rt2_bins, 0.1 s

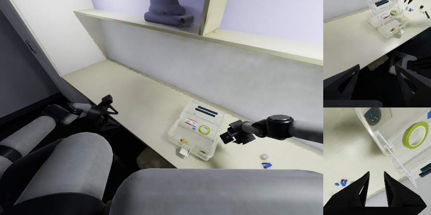R 401 -301 129, 22 3 -97, 90 37 22, 36. L 462 292 200, 22 -71 -67, -94 -33 4, 90. Base. Camera 62 58 683, 71 1 -71, 1 -100 0

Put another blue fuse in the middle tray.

0 124 121 127 132 130 115 148 128 128 128 128 128 128 1 128 128 128
